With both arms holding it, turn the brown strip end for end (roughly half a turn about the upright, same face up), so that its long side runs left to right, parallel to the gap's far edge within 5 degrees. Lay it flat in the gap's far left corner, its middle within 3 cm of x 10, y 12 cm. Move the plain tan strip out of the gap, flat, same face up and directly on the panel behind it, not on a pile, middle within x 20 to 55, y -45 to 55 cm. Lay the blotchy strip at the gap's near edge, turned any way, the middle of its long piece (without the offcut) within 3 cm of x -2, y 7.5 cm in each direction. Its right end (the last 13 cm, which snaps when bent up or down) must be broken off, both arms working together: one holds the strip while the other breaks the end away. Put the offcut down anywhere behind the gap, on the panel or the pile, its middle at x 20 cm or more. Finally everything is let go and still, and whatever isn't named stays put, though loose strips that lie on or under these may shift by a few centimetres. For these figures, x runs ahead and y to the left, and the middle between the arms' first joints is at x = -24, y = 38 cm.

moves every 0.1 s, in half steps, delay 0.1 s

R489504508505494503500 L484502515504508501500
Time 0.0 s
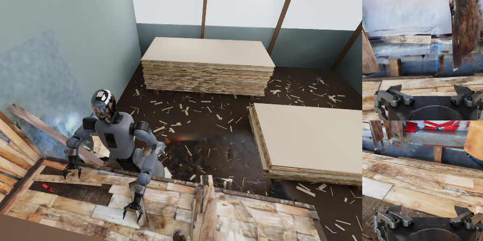C545 R277835415509557418401500489103e297790562 L405843337475530408404502526104e442831496

R476508515511488504500 L467504532509516502500
R453518529520476509500e399444494 L444502559514528501500e571476507
R438524538525468514500e376420488 L423502579518538501500e588470502
R421532547528466521500 L411502592520544498500
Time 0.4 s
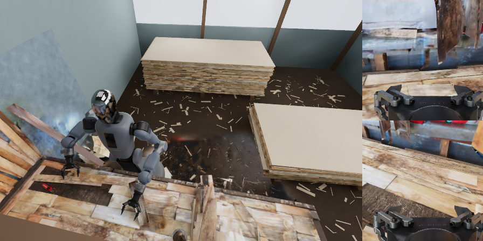C545 R270837419518567428404496473103e283782560 L394845348458539418410497544104e451828496

R420532549528464521500 L406504597522546498500
R417534548529464523500 L412504594520546496500
R417534546527464524500 L417504591518544497500e581466453
R424534540526462522500e420434450 L421510592515544493500e612442424
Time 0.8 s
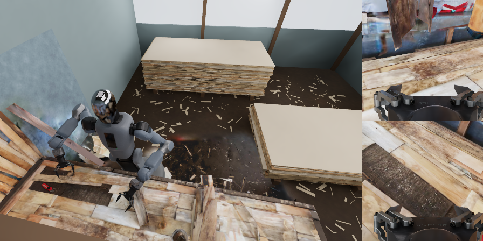C545 R255843429523582448416489446103e263768553 L375847368436551442429489569104e467821490

R423536537524460522500e424442443 L424516595514544489500
R428538530522458520500 L426522603512546488500
R432542527522458518500 L424526608508546486500
R437542520522458518500 L431530608506546487500e542448397
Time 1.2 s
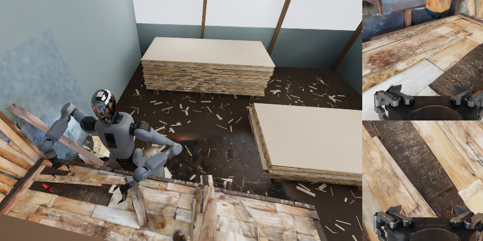C545 R242851435523592469439489422103e249758541 L360851389426560470453487587104e483810472

R440542517522458518500 L436530607503544485500e525454396
R443542513520458519500 L445532600499542486500
R445544512520456519500 L446532602498540488500
R451542511517458517500 L451534597498538490500
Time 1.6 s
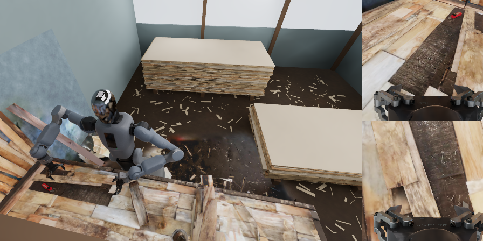C545 R231859437517598488468494405103e240753527 L347858411427568493480489597104e486803452

R453540511513460518500 L454532592496536491500
R463530509509470515500 L457532585496534491500e467478400
R475522507508480509500 L460530579494532491500e458476394
R487510505505490505500 L470524556495524493500
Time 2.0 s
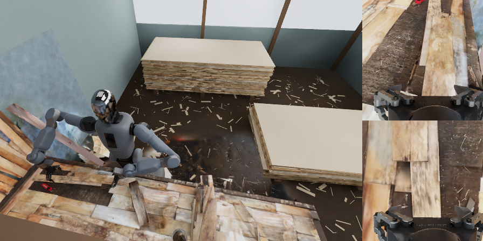C545 R223865438509600499491499400103e235750518 L338864429431572508504492600104e481800437

R494504503 L477518543497516494500
L491510520499508496500e481490465
L497504505e492490481
L499502496
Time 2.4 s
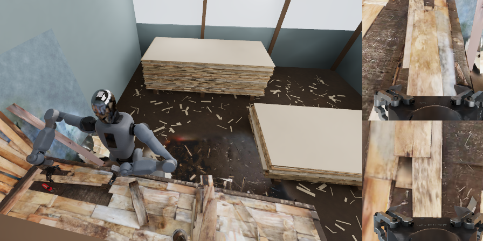C545 R223866438508600499492500400103e235750517 L336866434434574513511493599104e476799428

hold
hold
hold
R498508500500500500475 L498508500498500500490
R496516501500500500475 L496514499496500501490
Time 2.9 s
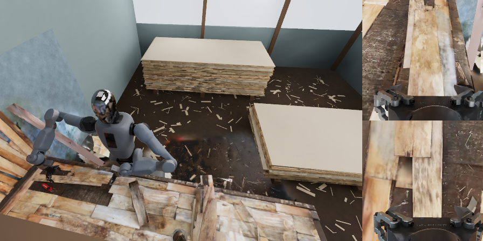C545 R223866438507600499492500400097e235750516 L335867434434574512511494599102e476798427

R494526501500500500482 L494522501496500503492
R494532501 L492528501496500503500e490490479
R496534503 L496534501e489486474
R498532502 L500532498
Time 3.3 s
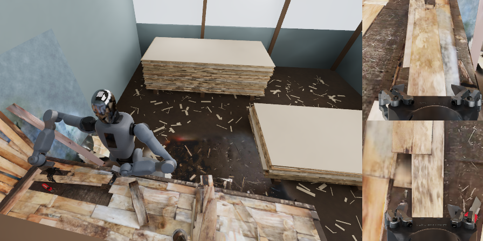C545 R222872438507600499493500400079e234749513 L334872434432573510511496599094e475798426

R498520502 L502522498
R498508500 L502512500
R498502498500500498493 L500504500500500500491e494486481
R500500498500500498493 L500502502500500500491e494480477
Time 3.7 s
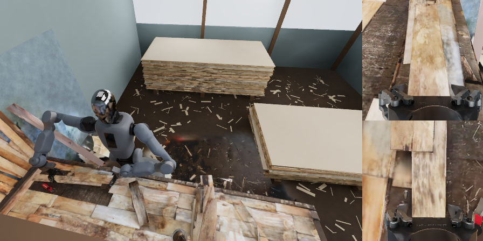C545 R222875439508600500493500400078e233749511 L334874434432573510511496599093e474797423

R500500498498502500478 L504504497498502498476
R500500498498500500482 L504506497498500498481
R500500500500500500487 L506508497500500498486
R500500500500500500488 L506508497500500498487e498490490
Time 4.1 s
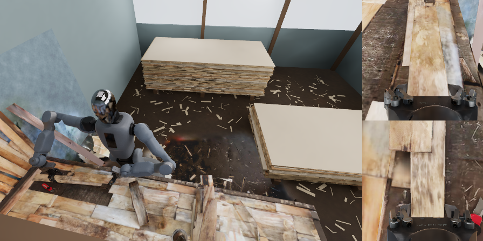C545 R222875438508600499493500400068e233749511 L333873435432572510512497599083e473795421

R500500500500500500488 L506508497500500498487e498490490
L506508497
L506508497
L506508497
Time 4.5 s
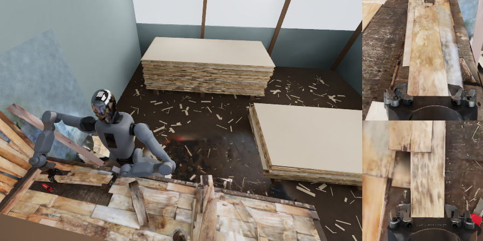C545 R222875439508600499493500400068e233749511 L333873435432572511512497599083e473795420

L506506497
L506506497
L506508497
L506508497
L506506497
L506506497
L506506497
R498500498 L506506497
R497500496 L506506497
R496498491 L499496508504498501490
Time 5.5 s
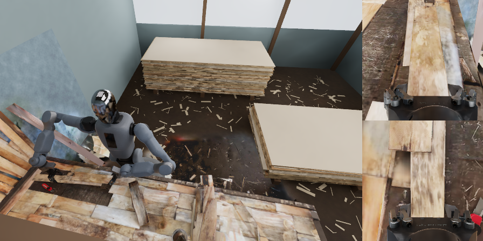C545 R222875438508600499493500400068e233749511 L333873435432572511512497599083e473794420

R493496485 L495484519509498504490e500484488
R498474480 L483462542517500513490e502484489
R506452477 L470438558520502519490
R511460427498502498490 L449438552517502515490
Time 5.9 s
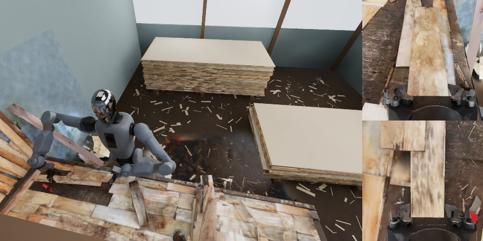C545 R221870436507600500493501400068e232748506 L331869441428567516511488599083e471794419

R512482388 L428444542512500512490
R508492366498502500490 L413458514503500508490
R503498371 L412472498498500502490e414522455
R503500371500502500490 L418488464491496496490e408506444
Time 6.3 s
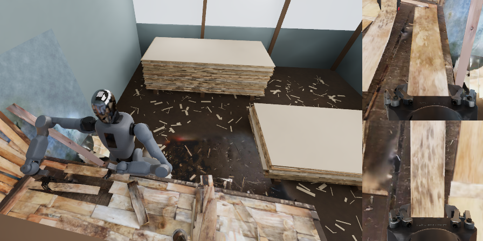C545 R225868411509600498491499400068e231747488 L316862445425564519511484598083e462799415

R502500369 L429502444486496490490
R499512384500504500490 L435512437486496488490
R498524399 L437514434486494488490
R492534445 L452510450488494492490e429474456
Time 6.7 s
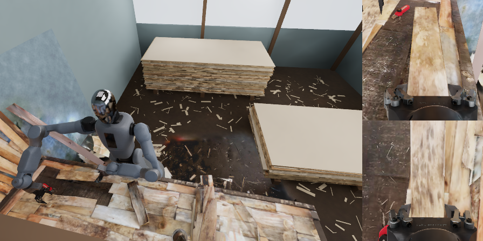C545 R227870387510599499490500401068e233747465 L303865433431572510507493600083e446799407

R493536471 L463504464493496495490e443460456
R493524495502502500514 L482502481
R500508498500500500509 L491496496
R498488498500500500507 L497494505e485464476
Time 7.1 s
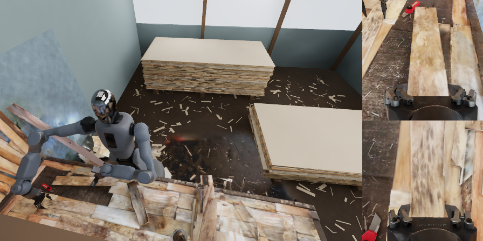C545 R226875384510599499489500401077e235749458 L299867428433574506505496600083e437795401

R500480500 L495492505e482454469
R498450513 L496492501
R501428528499500496500 L497494505
R505418562498498488527 L497494505e481458475
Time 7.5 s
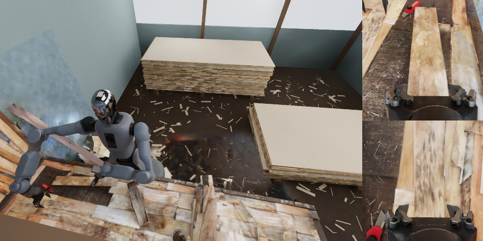C545 R225866387511599499489501401077e233747466 L299867428433574506505496600083e435790398

R509420592497496486527 L498494502e476444468
R508454623497498484519 L501498496
R516484631496496480505 L502502502
R516502639498496480500 Le482464481
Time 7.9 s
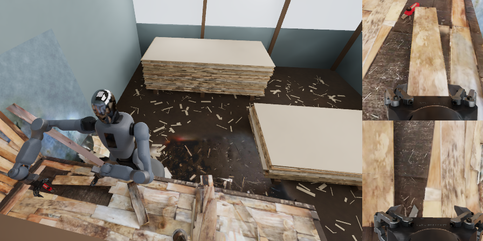C545 R226857410522598498491500400103e231746490 L299866428433574506505496600083e433785395

R512502632499496482500 Le478456478
R510500598497496486500 L499498496
R506500566498498490500 L502500498
R503498530
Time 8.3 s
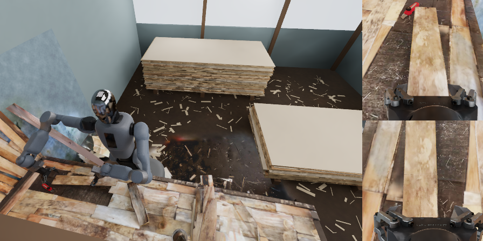C545 R228857432532595498494500400103e232750508 L299866429433574506505496600083e431782393

R502498510 Le488480490
Le490484492
hold
hold
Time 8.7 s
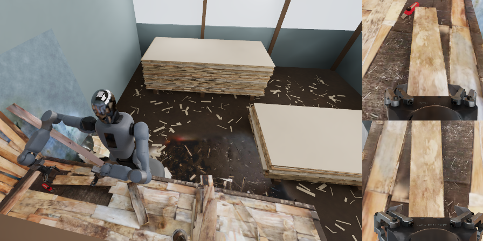C545 R228857433533595498494500400103e233750511 L299866429433574506505496600083e430780393

hold
hold
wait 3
R506520501500500498500
R514542499499500494500
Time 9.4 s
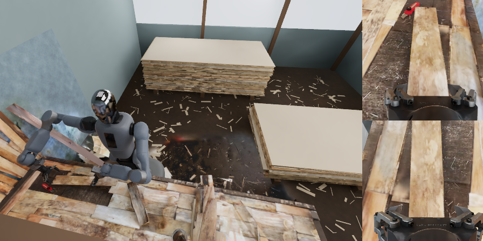C545 R228858432533594497494499400103e233750509 L299866429433574506505496600083e430780392

R517562505501498494500
R511570506
R505546507
R501518506
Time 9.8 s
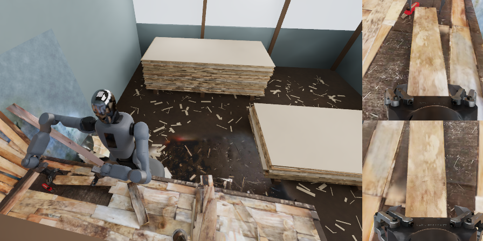C545 R231869433536593498495500400103e231748504 L299866429433574506505496600083e430780392

R498502500500500498467
R500502500500500498467
R498496500501500508476
R498490500501500516487
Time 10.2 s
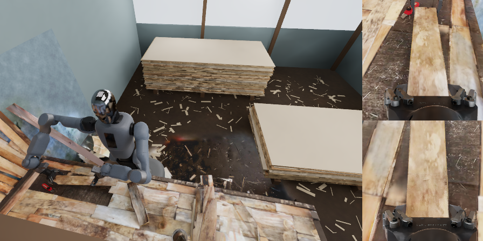C545 R231869433534594498494500400084e232749505 L299866429433574506505496600082e430780392

R500476500501500526487
R502468500500500535487
R505462495501500538490
R509462496501498540490
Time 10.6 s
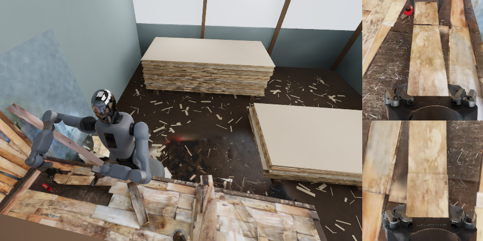C545 R230864434511599500493501400084e234750513 L299866429432573506505496600082e430780392

R513460495499498541490
R516460497499498541490
R514458497501498526490
R518456499502496510490
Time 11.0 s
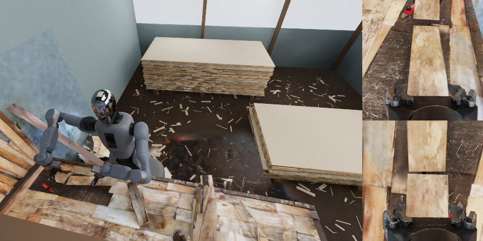C545 R232856433485599501494500400084e235751517 L299866429433574506505496600082e430780392

R504472497
R501490496
R500500500
hold
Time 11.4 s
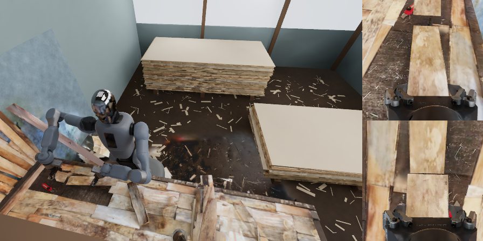C545 R233852433483599501494500400084e235751516 L299866429433574506505496600082e430780392

R500504480499504496490
R503506461499508492490
R500510423498516488490
R500514398497522484490 Le491486494
R494514379497524482490 L476504504500506500490e468486492
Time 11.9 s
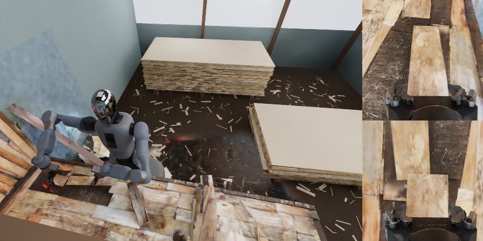C545 R235854419493600500484499401084e232748503 L299866429433573507505495600082e428779392

R492516377496526480490 L454508506498512500490
R489518374495528483490 L425524512500518502490
R489520376495528483490 L405538512501522504490
R491520374493528483490 L433548502500514502490
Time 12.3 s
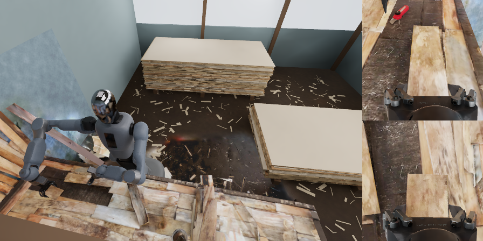C545 R237857393508600497466500406084e231745478 L284869434433572517519495598082e419780392

R491520372491528483490 L474554491e479546520
R491522374491528483490 L497536492500500498514e505542517
R491524374491528483490 L498512502502500500508
R490540390491524485490 L503490495500500502506
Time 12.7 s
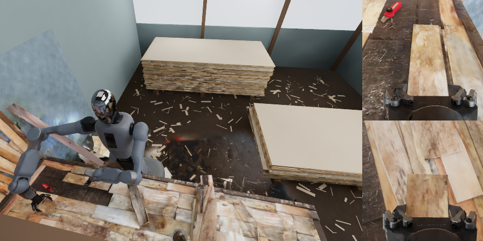C545 R238861367521597488448500414084e236749458 L281876433433572518521495598090e413785394

R489558406492522489490 L508480497
R489558441495516493490 L524460485
R491546465495508497490 L538446477
R489524486498504500521e516506475 L562440450499500496513e567450479
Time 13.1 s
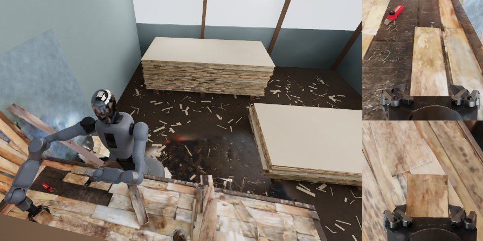C545 R237871354525595481440500420084e242756445 L286870429433572517520496598091e419780393

R495508495500502500521e509490482 L574436436501502492513e573432478
R495490497500500502517 L580446414500500488510
R497484496498500500505 L582458405499500484500
R525472493498494502500 L583472399500502480500
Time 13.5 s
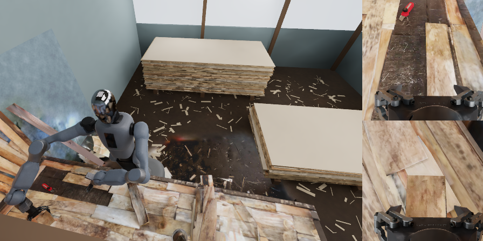C545 R237871353525595481439500421103e243755442 L303860414440578518521493598103e431766389

R545466492501490506500 L582478393500502478500e518398488
R592464479502482510500 L584484383498500478500e509398492
R616472477503476514500e515456473 L584482381496500478500
R640488476503470514500e527466458 L584484381498500478500
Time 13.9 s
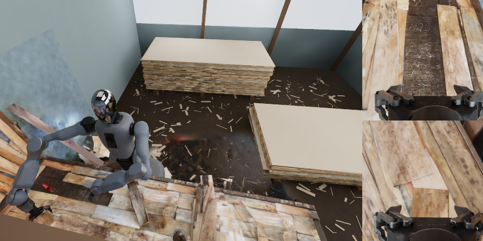C545 R251865350519597484447497415103e244750440 L320856393453586520522489597103e435749388

R636502477501470516500 L584484385498500478500
R634512479501472516500 L586484380498500476500e480432504
R634512479501472516500 L584484383498500476500e468438502
R627512481501474514500 L580482382496500478500
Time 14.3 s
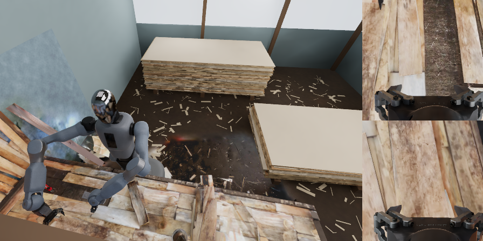C545 R277866345510599488465492407103e251746431 L337853372469592522522485596103e433738388

R619510482500476512500 L577484390496500480500
R585508486498482511500 L557486414497500486500
R561506489498488509500 L539490436498500490500
R526504495499494504500e523490482 L520496468
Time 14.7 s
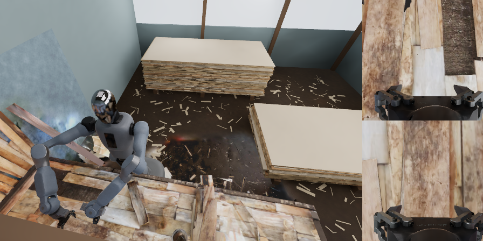C545 R295867342503599488478489403103e260745422 L350851356479595521521483596103e428733388

R512502498e514492489 L506498487
hold
hold
hold
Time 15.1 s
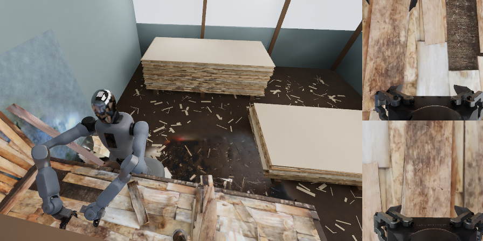C545 R296868342503599488479489403103e262745420 L351851354480596521520484596103e427733388

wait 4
R508516501502504500500
R514532501504506501500
R513536504
R504526499
R497514494502500500500
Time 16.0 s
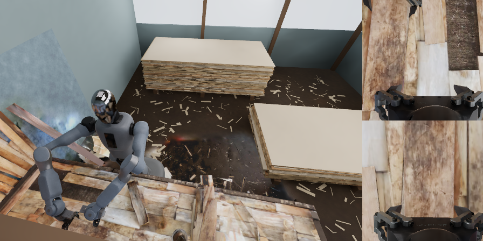C545 R298873342502599490477491403103e265747417 L350851354480596521520484596103e427733388

R499508494506500499500e521496484
R499504494508500499500e525494483
R494502491506502499500
R495504493506502499500
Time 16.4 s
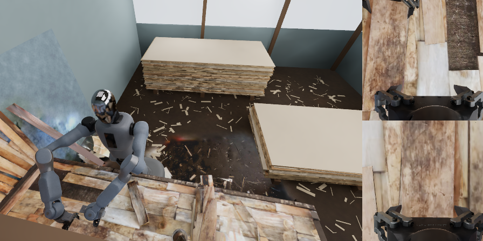C545 R298874340503600494477495403103e269748415 L350851354480596521520484596103e427733388

R498508500508500499500
R500508502508500499500
R498506500506502499500
R498504500
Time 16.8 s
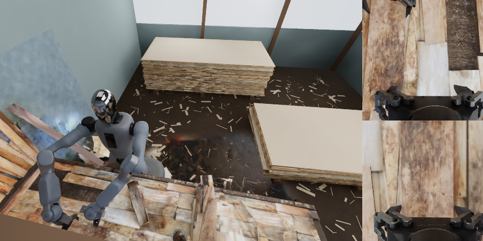C545 R298875340504600498477499403103e271749413 L350851354480596521520484596103e427733388

R500504502
R501504504
R503504506
R503502504
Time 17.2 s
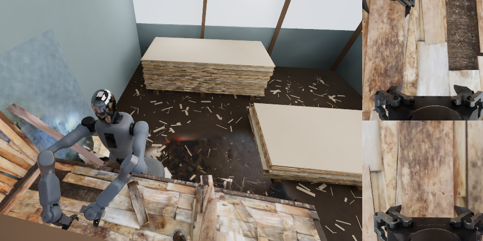C545 R297875340504600498477499403103e272750413 L350851354480596521520484596103e427733388

hold
hold
hold
R500500502500500500488
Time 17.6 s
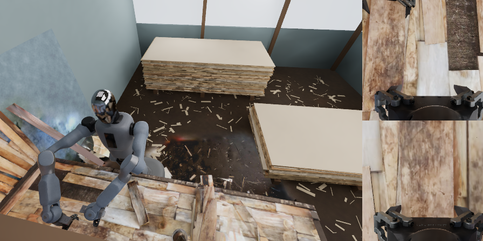C545 R298875340504600499477500403103e272750413 L350851354480596521520484596103e427733388

R500500500500500500488
R500500500500500500490
R498500500500500500490
R498500500500500500490
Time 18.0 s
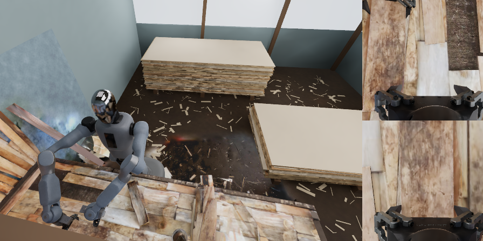C545 R298875340504600499477500403102e272749413 L350851354480596521520484596103e427733388

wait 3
R500484500 L496500499
R500470502 L492502499
R503452516496500501490 L486504499500502498500
R505444530 L481506497
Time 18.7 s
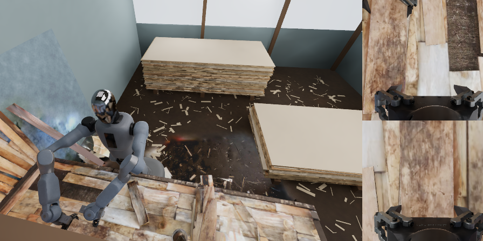C545 R298870342504600498476499403102e269746415 L349851354480596521521484596103e425733388

R516446556492498501490 L477506494499502496500
R523452571489498504490 L475508495499502494500
R529460582491496504490e456440549 L475508495
R530464576490496502490e469442540 L480508493
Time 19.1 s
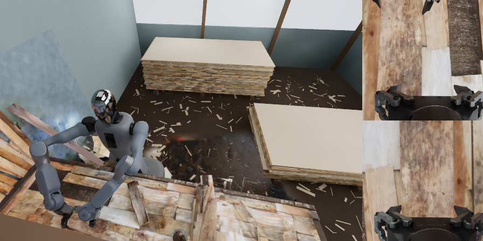C545 R300861354501600491476492403102e259736423 L343852354483596521523483596103e419735388

R519474558492498501490 L489506494498500498500
R512482545496498501490 L489504498
R508490521e501478506 L496504499
R503494506e508482499
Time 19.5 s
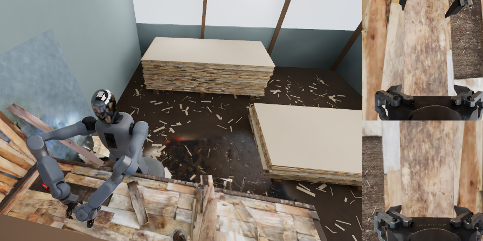C545 R303857363501599488477489403102e256730428 L341852353484597520523484596103e416736388

R499496496
R502498498
R502498498
R502498498
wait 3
L497516505502498498500
L494534511504494497500
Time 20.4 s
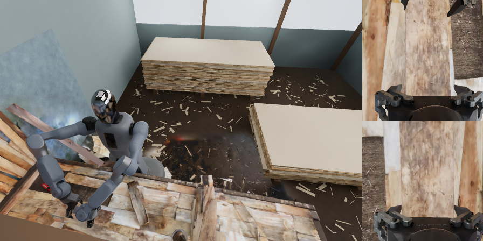C545 R303857363501599488477488403102e257727428 L342854353484597520522484596103e415737388

Re519476490 L491546518
Re526468487 L493548518
R495498497 L494532511
L496520509
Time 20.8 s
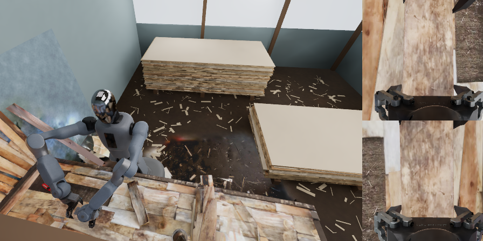C545 R303857362500599487478488403102e260724427 L340862356485597521520482596103e414742387

Re526472489 L498508502500500500495
Re534464486 L498502502500502500495e506510499
R500498498499492504490 L502502512498494500491e524506498
R502500502498488502490 L504502522500486502493
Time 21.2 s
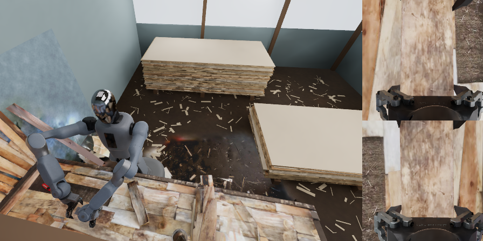C545 R302857362500599487479487403102e263721425 L340863356484597520518483597099e417743387

R510500508501478504490 L510504541503478504495
R510500508503470506490e545460481 L509504549501470506495
R512502512503466506490e551460478 L507506558501468508495
R508502513503466506490 L501506561501468508505e544476506
